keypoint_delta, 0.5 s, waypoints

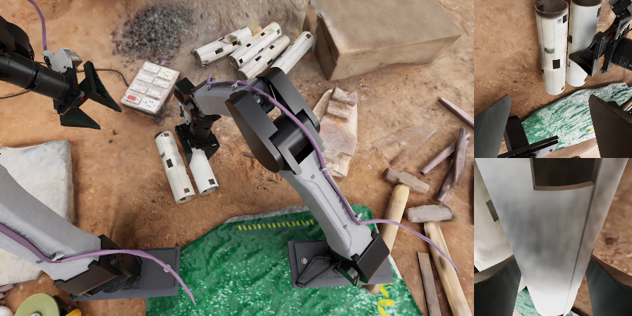R -124 630 243, -34 91 -22, 84 40 37, 59. L -327 452 290, 42 89 17, 82 -45 35, 78. Camera 661, 1 93 36, 100 -1 0

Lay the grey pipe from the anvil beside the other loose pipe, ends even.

R498501503530514514471485488 L500500500504498502496502498
